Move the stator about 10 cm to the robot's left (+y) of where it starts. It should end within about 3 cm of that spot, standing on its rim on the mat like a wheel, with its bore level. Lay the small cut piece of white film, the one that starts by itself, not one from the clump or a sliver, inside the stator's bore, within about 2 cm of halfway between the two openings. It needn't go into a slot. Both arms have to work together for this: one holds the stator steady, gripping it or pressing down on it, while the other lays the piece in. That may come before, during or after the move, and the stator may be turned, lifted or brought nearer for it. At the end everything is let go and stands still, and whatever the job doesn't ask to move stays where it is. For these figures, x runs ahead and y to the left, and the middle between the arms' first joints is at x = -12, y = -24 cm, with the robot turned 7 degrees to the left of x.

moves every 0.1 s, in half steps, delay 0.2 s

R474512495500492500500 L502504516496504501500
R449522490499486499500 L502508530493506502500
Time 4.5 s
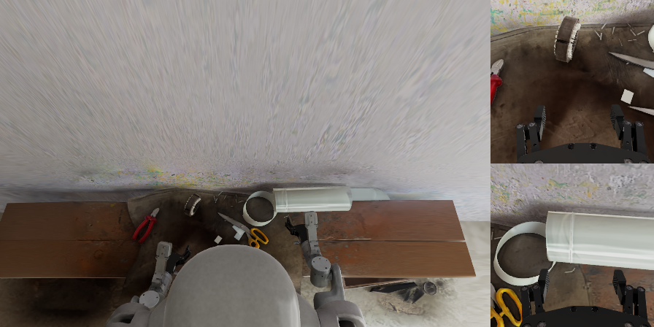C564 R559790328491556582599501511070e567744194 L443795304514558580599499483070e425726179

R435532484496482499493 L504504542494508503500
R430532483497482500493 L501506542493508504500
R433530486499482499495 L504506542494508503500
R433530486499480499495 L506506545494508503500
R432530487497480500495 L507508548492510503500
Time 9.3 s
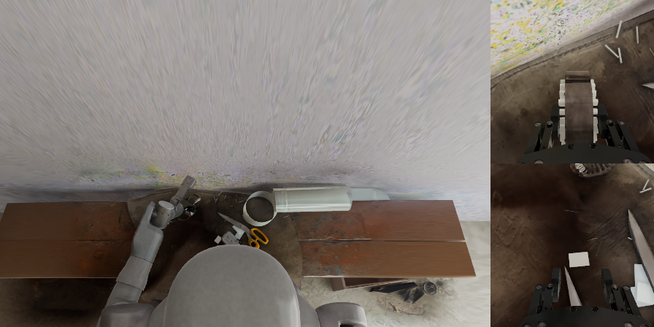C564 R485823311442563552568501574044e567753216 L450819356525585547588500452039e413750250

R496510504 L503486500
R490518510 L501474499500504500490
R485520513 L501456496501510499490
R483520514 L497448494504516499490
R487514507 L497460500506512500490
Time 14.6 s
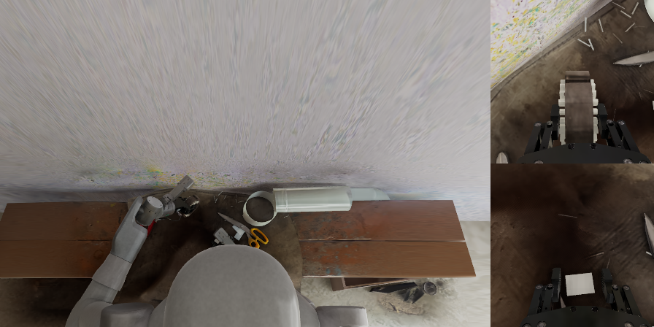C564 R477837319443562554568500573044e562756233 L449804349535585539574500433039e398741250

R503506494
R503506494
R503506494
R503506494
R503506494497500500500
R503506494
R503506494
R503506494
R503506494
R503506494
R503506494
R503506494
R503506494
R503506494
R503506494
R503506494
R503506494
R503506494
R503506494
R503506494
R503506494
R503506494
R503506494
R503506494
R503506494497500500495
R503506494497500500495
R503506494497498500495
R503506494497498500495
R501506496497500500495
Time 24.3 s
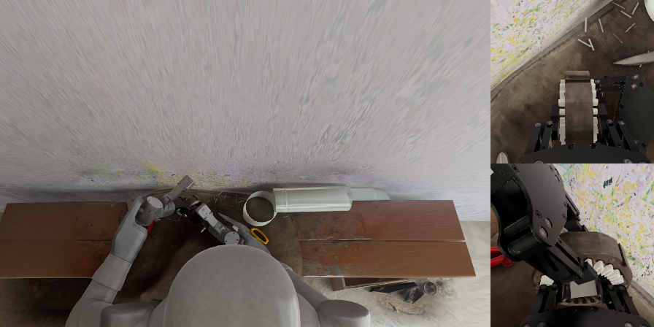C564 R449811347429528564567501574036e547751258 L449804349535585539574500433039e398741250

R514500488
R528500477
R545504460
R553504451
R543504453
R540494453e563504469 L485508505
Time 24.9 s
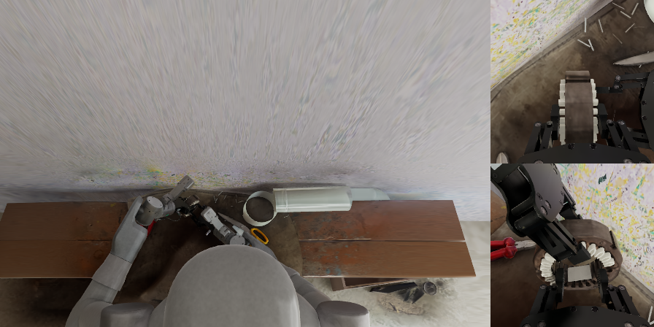C564 R457810342429527565567500574036e556753253 L449804349536585539574500433039e398741250

R544484448e569500466 L469514512
R540486455 L466512515
R528476466 L456516519
R521460473 L447522524
R514466480 L449520518
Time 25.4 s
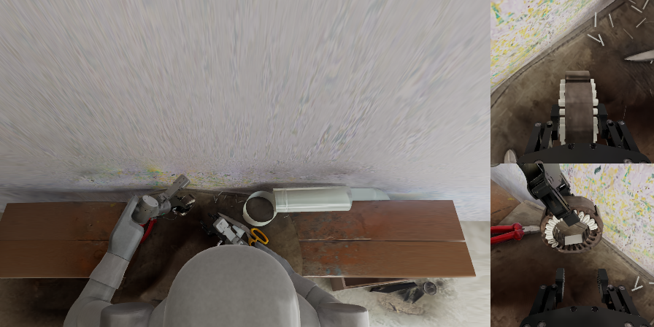C564 R466807333429528564567500574036e570754246 L444806351536585539574500433039e397740251

R506486491 L451518519
R499498496 L448524522
L449520521
L458520518
L466526515
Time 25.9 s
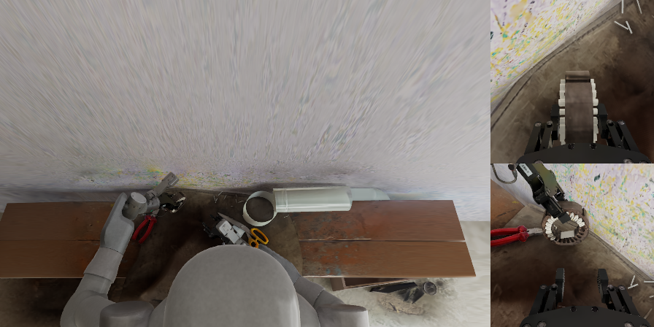C564 R469803330429528564567500574036e575753243 L432812356536585539574500433039e395738255

L475530509
L493526504
L504518501
L503512500
L501508501
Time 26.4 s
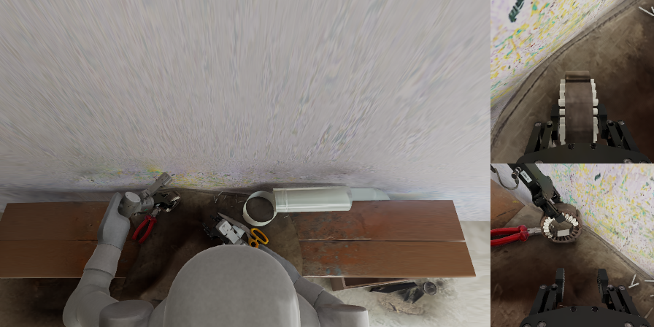C564 R469803330429528564567501574036e575753243 L425818359535585539574500433039e396737258

L503506503
L501502501501500499521
L500502500500500500521
L499502499500500500518
L497508494499500501505
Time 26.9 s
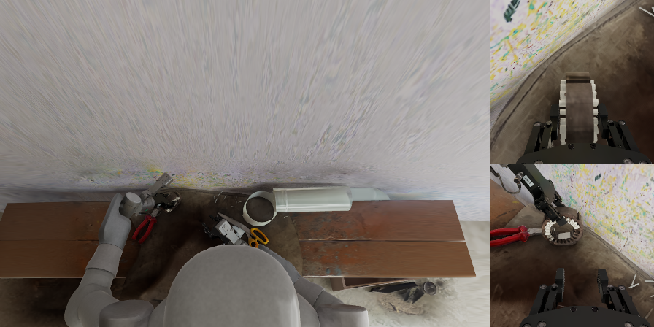C564 R469803330429528564567501574036e575753243 L426819359536584540574500433047e397738258

L497510492
L497510492
L498508493
L490482487
L483460481
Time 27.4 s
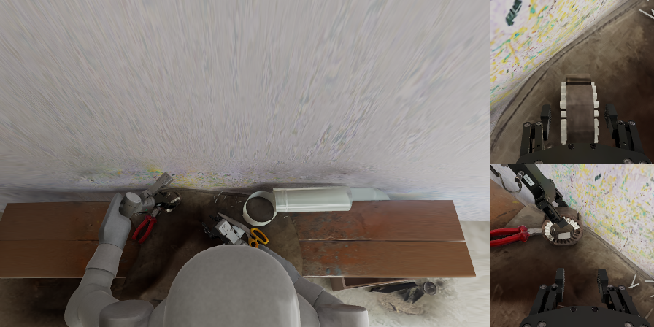C564 R469803330429528564567501574036e575753243 L426819359536584540574500433058e397737258

L484464488
L488470489
L491468486
L488468489
L491476489
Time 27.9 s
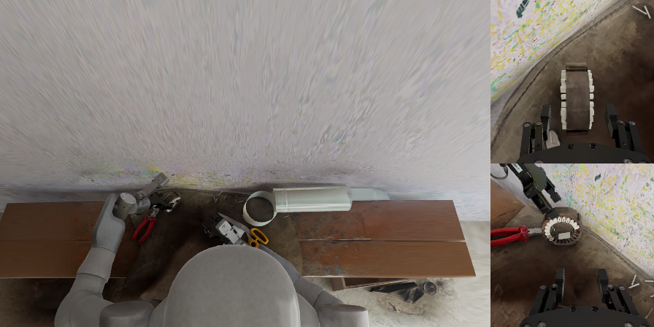C564 R469803330429528564567501574036e575753243 L423812356536585540574500433058e392735254

L494480492
L494484494
L496486496
L497486494
L497486494
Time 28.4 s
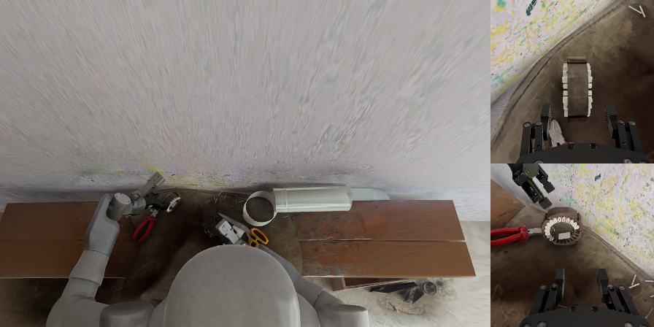C564 R469803330429528564567501574036e575753243 L421807354535585540574500433058e389732251

L497486494
L497490497
L500494500
hold
hold
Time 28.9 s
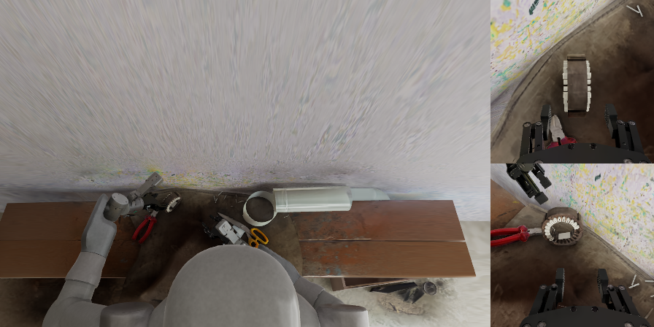C564 R469803330429528564567501574036e575753243 L420804353535585540574500433058e388731250

L503496500
L503496500
hold
hold
hold
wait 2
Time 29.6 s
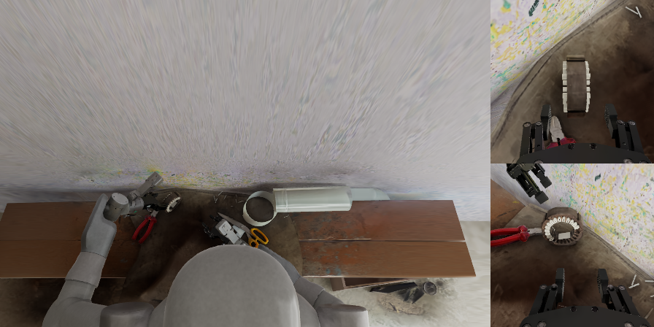C564 R469803330429528564567501574036e575753243 L420804353536585540574500433058e388731250

hold
hold
hold
hold
hold
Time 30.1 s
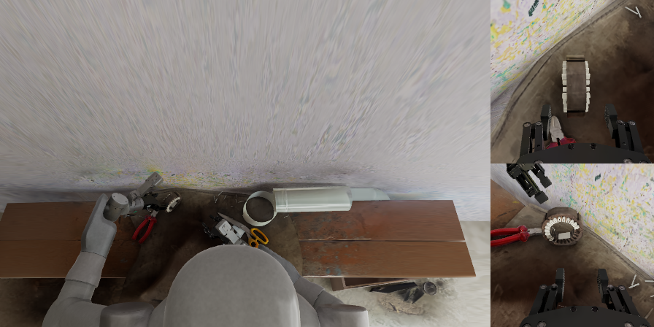C564 R469803330429528564567501574036e575753243 L420804353536585540574500433058e388731250

hold
hold
hold
hold
hold
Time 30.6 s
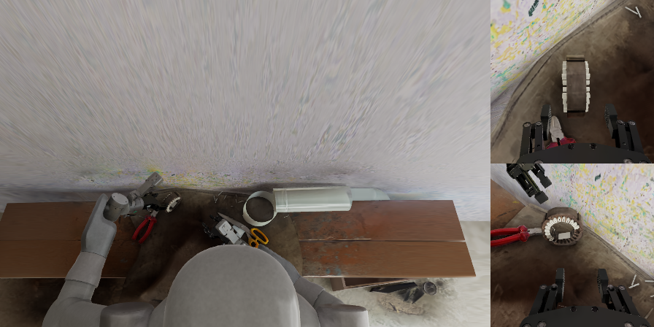C564 R469803330429528564567501574036e575753243 L420804353536585540574500433058e388731250

done
